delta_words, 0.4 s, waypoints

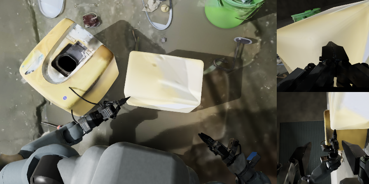R 266 1118 54, -75 0 66, 0 100 0, 50. L -44 1174 226, 83 3 55, 53 25 -81, 0. Camera 1443, 0 98 21, 100 0 0

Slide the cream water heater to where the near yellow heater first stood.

R tipaway 0 close 1 L left 1 down 1 near 1 tipaway 0
